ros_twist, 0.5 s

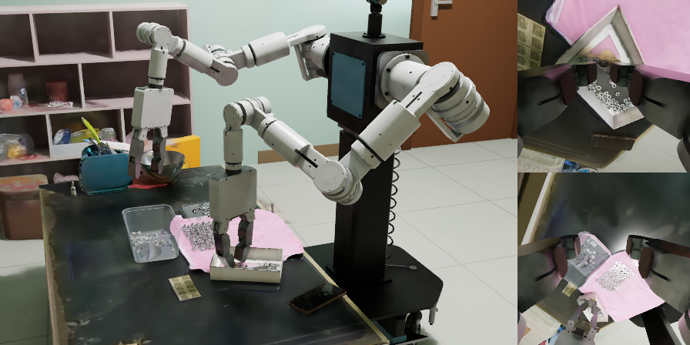R 692 -240 195, 18 5 -98, -77 -62 -17, 101. L 508 147 22, 1 1 -100, -90 -44 -2, 33. Camera 986 1676 887, -32 -88 -34, -94 34 0

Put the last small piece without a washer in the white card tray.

right_twist: {linear: {x: 0.000, y: 0.000, z: 0.000}, angular: {x: 0.00, y: 0.00, z: 0.00}}
right_gripper: {position: 0.101}
left_twist: {linear: {x: 0.005, y: -0.035, z: 0.062}, angular: {x: 0.01, y: -0.01, z: -0.16}}
left_gripper: {position: 0.038}
